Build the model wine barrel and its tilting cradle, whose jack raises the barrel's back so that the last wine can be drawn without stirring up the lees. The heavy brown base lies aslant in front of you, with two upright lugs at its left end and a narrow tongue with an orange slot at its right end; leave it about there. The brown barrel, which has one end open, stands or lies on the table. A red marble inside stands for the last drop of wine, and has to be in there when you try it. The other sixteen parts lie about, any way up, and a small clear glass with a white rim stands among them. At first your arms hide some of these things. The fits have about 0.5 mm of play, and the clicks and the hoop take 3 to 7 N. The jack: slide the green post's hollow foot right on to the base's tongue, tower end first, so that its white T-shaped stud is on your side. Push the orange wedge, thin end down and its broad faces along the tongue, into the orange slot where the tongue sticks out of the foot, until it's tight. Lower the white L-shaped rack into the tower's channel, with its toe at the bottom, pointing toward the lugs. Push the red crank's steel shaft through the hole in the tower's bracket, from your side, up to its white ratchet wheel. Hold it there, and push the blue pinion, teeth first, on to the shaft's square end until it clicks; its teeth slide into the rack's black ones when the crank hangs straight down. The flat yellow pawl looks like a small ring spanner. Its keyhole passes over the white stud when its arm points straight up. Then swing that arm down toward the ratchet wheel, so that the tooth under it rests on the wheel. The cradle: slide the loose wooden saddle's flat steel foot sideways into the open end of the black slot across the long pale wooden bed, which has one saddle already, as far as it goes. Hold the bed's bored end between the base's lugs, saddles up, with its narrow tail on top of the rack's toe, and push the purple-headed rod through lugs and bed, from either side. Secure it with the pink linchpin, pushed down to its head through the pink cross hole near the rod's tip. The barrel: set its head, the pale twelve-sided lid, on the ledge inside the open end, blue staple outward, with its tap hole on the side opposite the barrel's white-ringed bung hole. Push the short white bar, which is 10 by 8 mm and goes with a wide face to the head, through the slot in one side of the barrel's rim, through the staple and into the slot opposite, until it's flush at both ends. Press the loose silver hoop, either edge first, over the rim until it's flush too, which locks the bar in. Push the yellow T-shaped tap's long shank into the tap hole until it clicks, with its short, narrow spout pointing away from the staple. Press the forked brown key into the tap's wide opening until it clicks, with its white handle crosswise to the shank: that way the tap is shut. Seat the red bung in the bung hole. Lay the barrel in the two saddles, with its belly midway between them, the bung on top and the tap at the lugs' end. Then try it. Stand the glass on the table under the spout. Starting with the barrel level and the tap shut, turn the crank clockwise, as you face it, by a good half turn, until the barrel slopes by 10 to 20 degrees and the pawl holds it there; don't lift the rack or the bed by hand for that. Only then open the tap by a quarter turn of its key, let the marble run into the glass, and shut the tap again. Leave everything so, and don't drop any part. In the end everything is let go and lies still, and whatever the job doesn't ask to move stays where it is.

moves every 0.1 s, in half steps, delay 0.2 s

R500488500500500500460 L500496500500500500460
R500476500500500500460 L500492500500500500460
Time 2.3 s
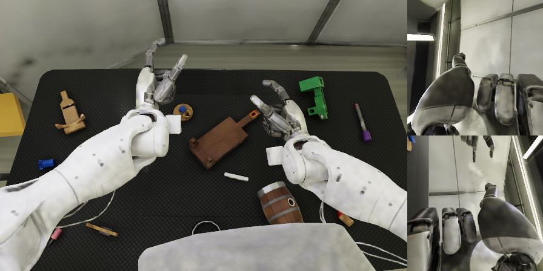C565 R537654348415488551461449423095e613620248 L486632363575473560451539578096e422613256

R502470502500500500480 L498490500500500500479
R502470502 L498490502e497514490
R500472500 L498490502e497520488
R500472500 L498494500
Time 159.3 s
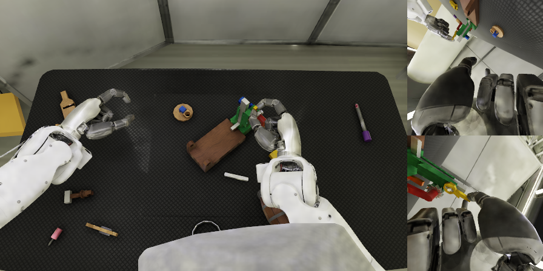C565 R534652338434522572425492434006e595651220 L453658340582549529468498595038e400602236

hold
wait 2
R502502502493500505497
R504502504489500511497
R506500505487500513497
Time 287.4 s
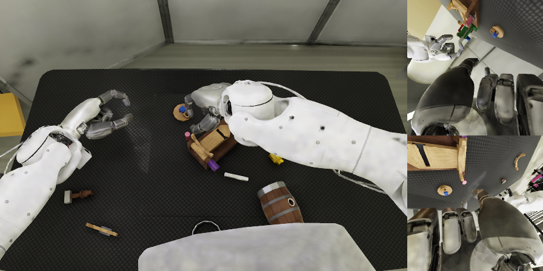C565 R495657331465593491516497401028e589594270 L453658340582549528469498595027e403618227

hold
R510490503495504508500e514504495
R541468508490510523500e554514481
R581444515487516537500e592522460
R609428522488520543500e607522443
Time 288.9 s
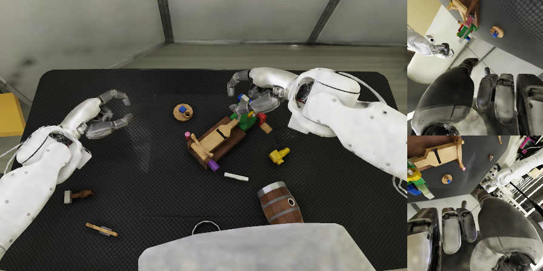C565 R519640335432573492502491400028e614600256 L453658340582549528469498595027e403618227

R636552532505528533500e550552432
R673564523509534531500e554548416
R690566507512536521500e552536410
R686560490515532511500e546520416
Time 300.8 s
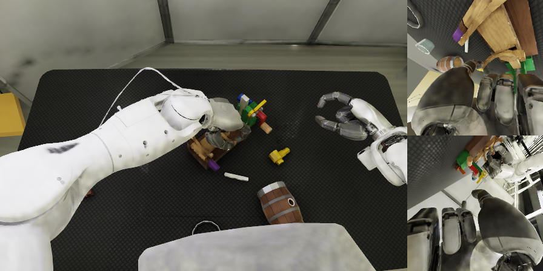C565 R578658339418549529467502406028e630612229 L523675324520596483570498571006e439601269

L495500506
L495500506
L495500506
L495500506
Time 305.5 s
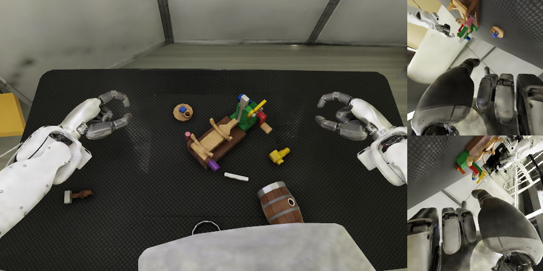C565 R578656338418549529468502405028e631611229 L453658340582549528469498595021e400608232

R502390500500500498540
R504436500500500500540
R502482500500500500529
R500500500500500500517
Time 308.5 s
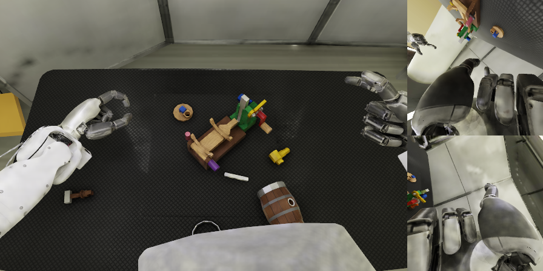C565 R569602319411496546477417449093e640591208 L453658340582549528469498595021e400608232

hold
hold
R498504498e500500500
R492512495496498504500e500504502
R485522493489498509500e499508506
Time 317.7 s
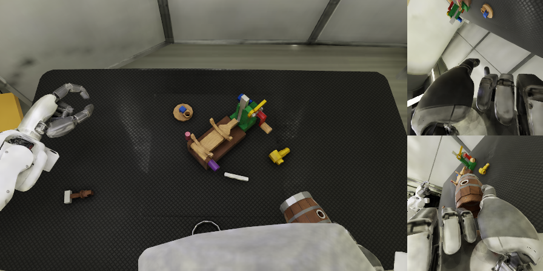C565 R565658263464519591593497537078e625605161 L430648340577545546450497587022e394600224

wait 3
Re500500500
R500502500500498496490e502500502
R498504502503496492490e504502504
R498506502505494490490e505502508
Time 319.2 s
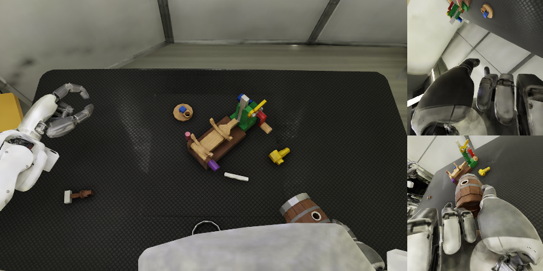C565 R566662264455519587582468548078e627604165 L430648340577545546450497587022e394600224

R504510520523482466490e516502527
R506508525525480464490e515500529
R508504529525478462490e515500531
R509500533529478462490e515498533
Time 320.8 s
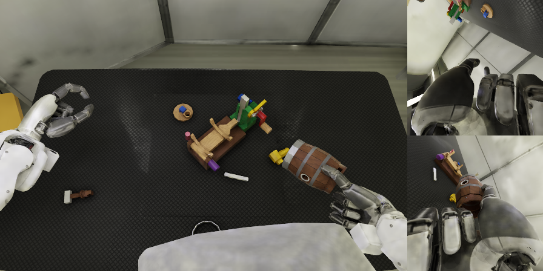C565 R569652294421521558465407486078e639599194 L430648340577545546450497587022e394600224

R475440534548466456490e505472539
R471440532548466456490e503472538
R466442525550466456490e501472538
R460444517550466456490e501472534
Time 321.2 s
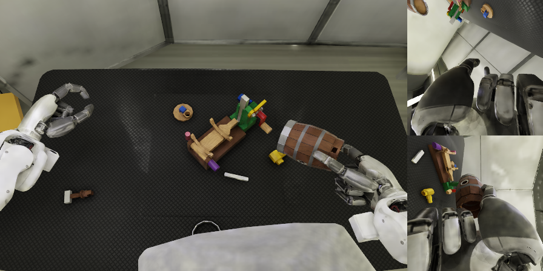C565 R565640302417529547447435446078e640593202 L430648340577545546450497587022e394600224

R459446510548466456490e499468534
R459446508548466456490e497462534
R457446504548464456490e495462532
R456456498546464456490e494464528
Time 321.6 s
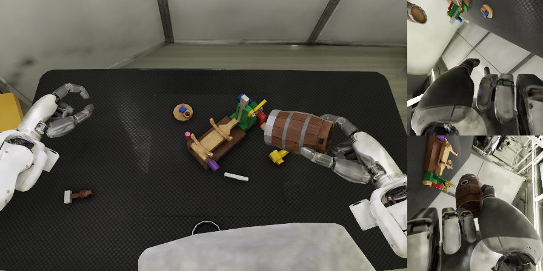C565 R558630305417540539449472419078e640588208 L430648340577545546450497587022e394600224

R458462494546466456490e494464526
R459468488544466456490e492462523
R461474487542466457490e490462521
R463478485542466457490e490462519
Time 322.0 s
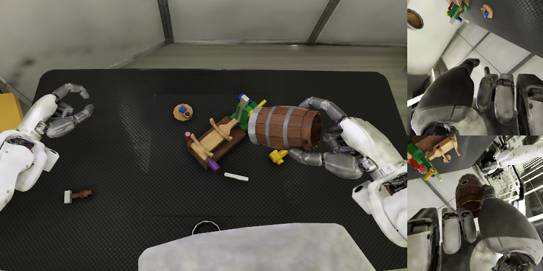C565 R548620305424556534474522406078e639579215 L430648340577545546450497587022e394600224

R467484483540466457490e488462517
R471488483538468457490e489462515
R477494484538470459490e487464513
R479498484536470461490e487464511
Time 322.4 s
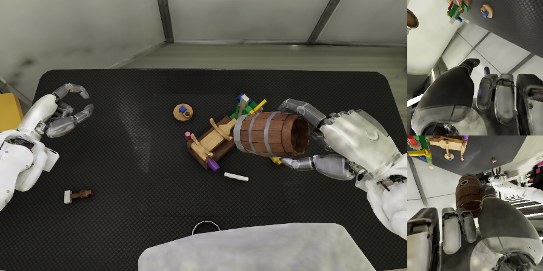C565 R541616301436568535510553415078e637571219 L430648340577545546450497587022e394600224

R483500484534472461490e487466511
R489502487534474461490e485466507
R493502489531474463490e485468507
R495504492529476466490e486470505
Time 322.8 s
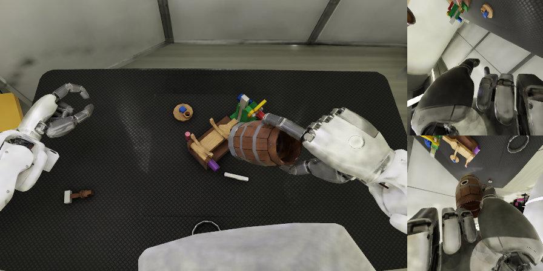C565 R537616298450576542544564437078e634564221 L430648340577545546450497587022e394600224

R497506494527478468490e486472505
R499506494525480468490e486472503
R502506496523482470490e488474501
R504504496523484472490e488476501
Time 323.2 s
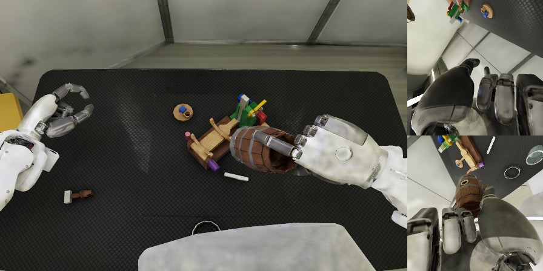C565 R536617297462577551569561460078e631558222 L430648340577545546450497587022e394600224

R506504499520484474490e488478499
R504504500518486477490e490482501
R504504500516488481490e490484501
R504502500512490483490e492486499
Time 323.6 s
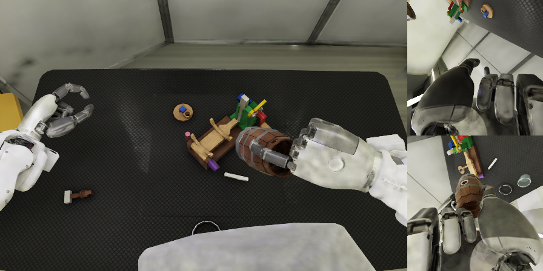C565 R537619296471575559584550478078e628553222 L430648340577545546450497587022e394600224

R504500500509492485490e494488499
R504500502509494489490e494490499
R502500500507494493490e492488499
R502500500505496494490e492488499
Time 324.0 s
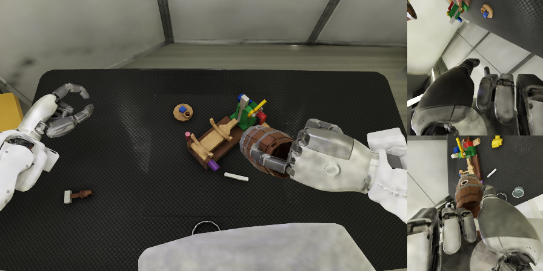C565 R538619296476573563590541487078e627551222 L430648340577545546450497587022e394600224

Re492488501
Re492488501
Re492488501
Re492488501
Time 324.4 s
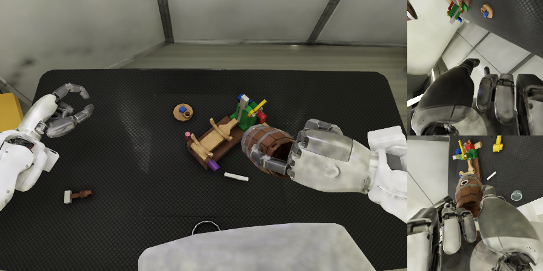C565 R539619296477572565592539489078e627551222 L430648340577545546450497587022e394600224

Re492488501
R502500500e502502498
R514500505500504502490e505502492
R527502510498510502490e507504485
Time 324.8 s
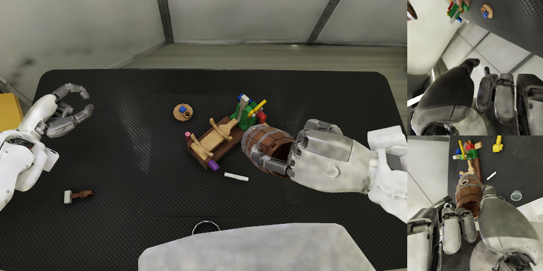C565 R539619296477572565592539490078e627551222 L430648340577545546450497587022e394600224

R539500515496512504490e512508479
R551502517495516506490e515512471
R561504517495518506490e517516465
R567506516493520507490e519522462
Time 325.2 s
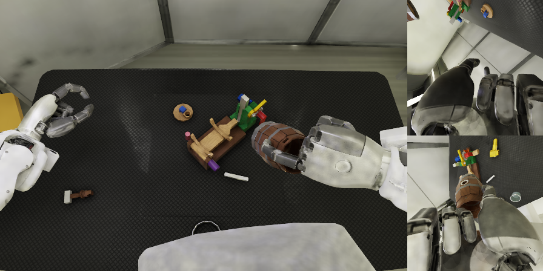C565 R546620299480573565590540482078e629553219 L430648340577545546450497587022e394600224

R569508512493522511490e522526460
R569512510493522513490e522532460
R566516506491520515490e521538462
R558522501488520517490e519544464
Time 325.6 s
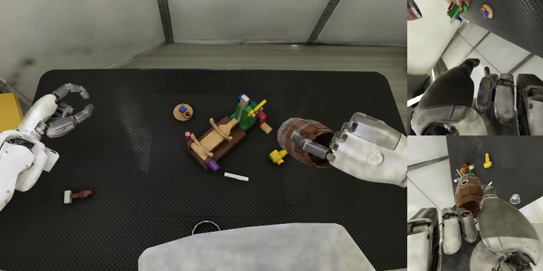C565 R558621302485575564585543469078e633556212 L430648340577545546450497587022e394600224

R548528498488518521490e519550468
R539534495488514523490e518554474
R525538492486512525490e516558479
R509542489486508525490e513560487
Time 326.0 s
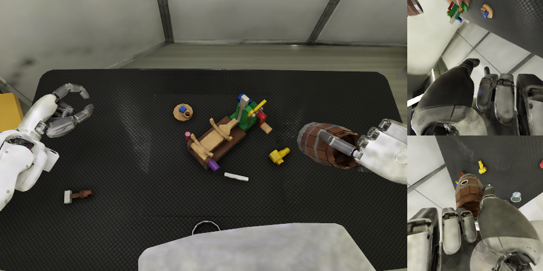C565 R572627302484579559571551452078e637567203 L430648340577545546450497587022e394600224

R493544487486504525490e510560495
R479544488486500525490e508560503
R467544487486496525490e505558510
R455542484486492523490e502554518
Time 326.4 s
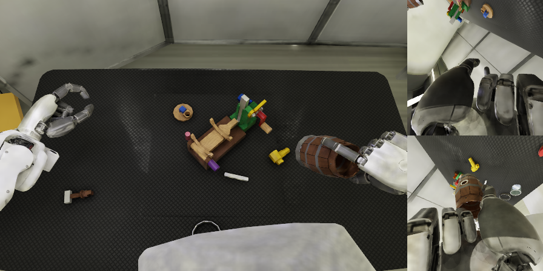C565 R574637299472581551558557442078e640579201 L430648340577545546450497587022e394600224

R447540483486490521490e500548524
R443538483486488519490e497544530
R442536479487486515490e495538532
R442532477487484513490e495530534
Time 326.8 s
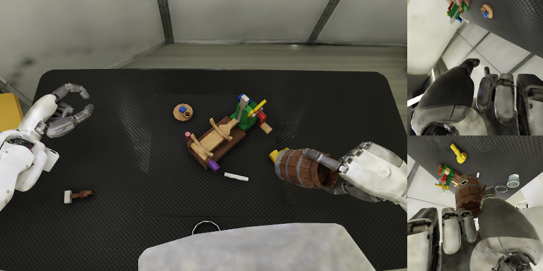C565 R564647296457581540552559438078e640590205 L430648340577545546450497587022e394600224

R444528479489484511490e493524538
R449522482491484507490e493516538
R456522480492484505490e493512534
R462518481494486503490e493510530
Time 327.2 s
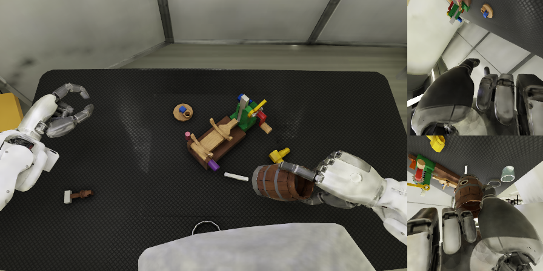C565 R553654291446580527554557439078e639596211 L430648340577545546450497587022e394600224

R470516481494488501490e494506526
R477512486494490501490e494504522
R483508490496494502490e497502516
R489504493e497500510
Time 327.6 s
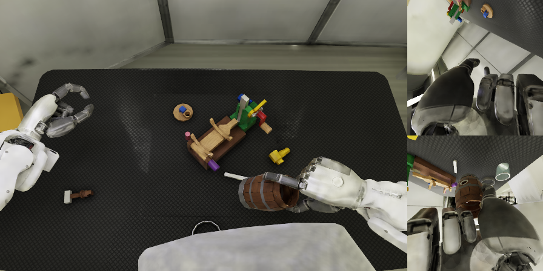C565 R546658287443580518559555441078e638598217 L430648340577545546450497587022e394600224

R494500497e500500504
hold
hold
hold
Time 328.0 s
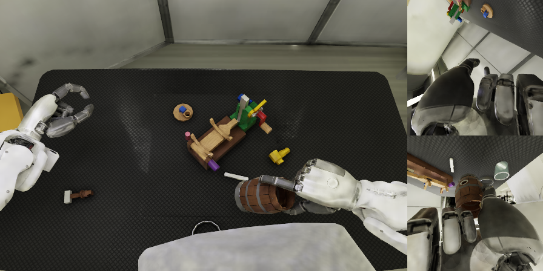C565 R544659286442580516560555441078e637598219 L430648340577545546450497587022e394600224

hold
R490496503e497502506
R465484513500502498490e494506522
R434466522498506496490e487508537
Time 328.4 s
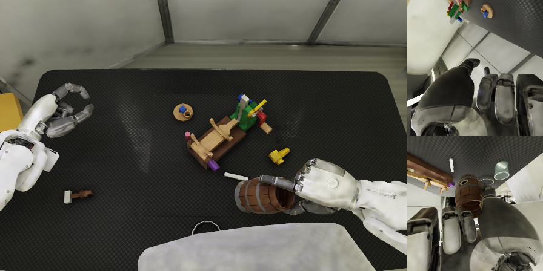C565 R544659286442580516560555441078e637598220 L430648340577545546450497587022e394600224

R412452522499508494490e481508553
R402444518503510490490e475506560
R405440510507510487490e470504564
R418442501511508485490e469500561
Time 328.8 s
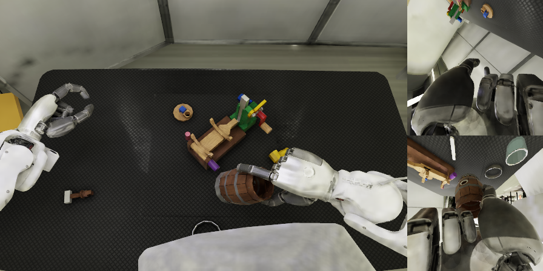C565 R529651290446582518559552438078e634600228 L430648340577545546450497587022e394600224

R434446494513508485490e471496554
R453456492513506487490e474496542
R472472494509504493490e484496527
R490490499e493498511
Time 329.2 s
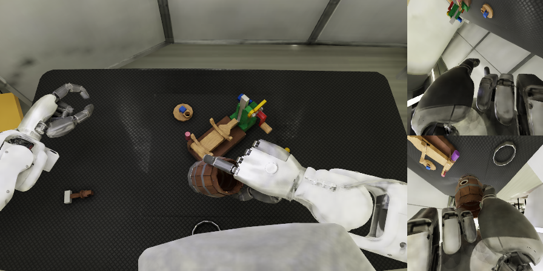C565 R514641291456586527559550437078e629600239 L430648340577545546450497587022e394600224

hold
hold
hold
hold
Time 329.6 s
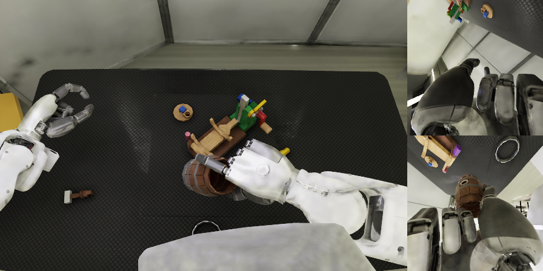C565 R511637290459586531560551438078e626599243 L430648340577545546450497587022e394600224

R496508504496500496490e493502509
R487530513491502489490e475510530
R472556524486502481490e453520550
R458576526480504474490e430528566
R444584519477502470490e411532573
R437582509475500468490e400534567
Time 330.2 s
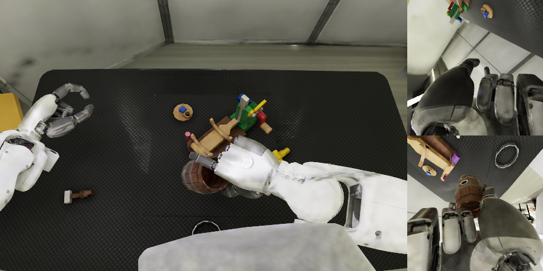C565 R507646294470592524564538433078e619602250 L430648340577545546450497587022e394600224

R436572496477500468490e397532557
R439558485481498470490e402528544
R449540482484498477490e421522529
R469522487491498487490e451512514
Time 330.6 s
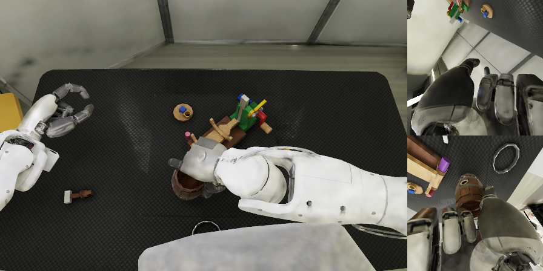C565 R495663296493600507569510428078e600608262 L430648340577545546450497587022e394600224

R488508495e484504505
hold
hold
hold
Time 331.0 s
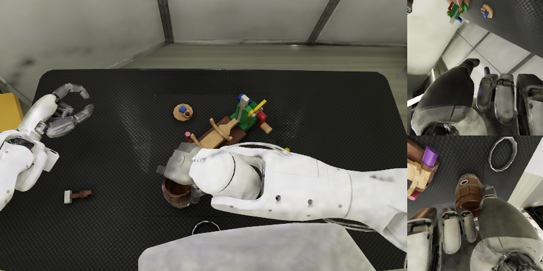C565 R490667293502600502570500429078e591611266 L430648340577545546450497587022e394600224

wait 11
R500504500
R500506498
R498506498
R498506500500502500490
R500506500
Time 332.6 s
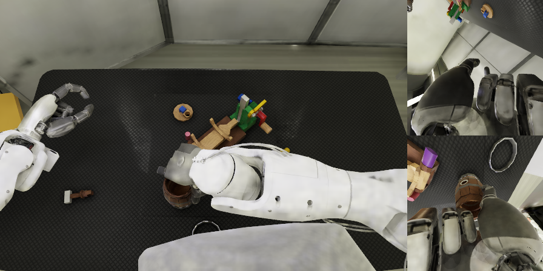C565 R490668293502600502570500429078e591611265 L430648340577545546450497587022e394600224

R500506500
R500506500
R498506500
R498506498502502500490
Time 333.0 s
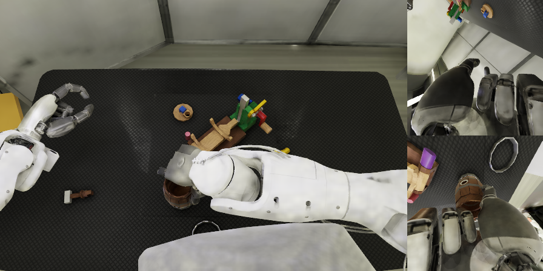C565 R490669293502600502569500428078e590612265 L430648340577545546450497587022e394600224

R498506498e499516494
R500506500e499516494
R500506500
R500506500
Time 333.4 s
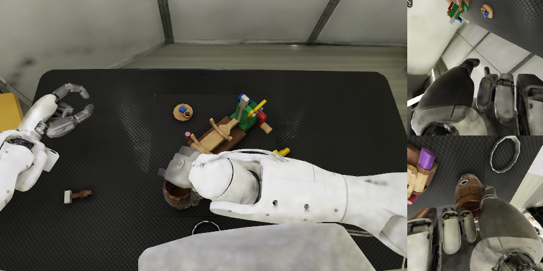C565 R490671293502600503569500428078e590614265 L430648340577545546450497587022e394600224

R500508498500500498490
R498506500
R498502500
hold
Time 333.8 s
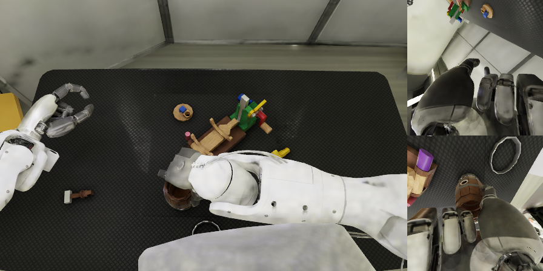C565 R490672293503600502569500428078e590615264 L430648340577545546450497587022e394600224

hold
hold
R500500502500502500514
R500500502500502500508
R502500502500500500516
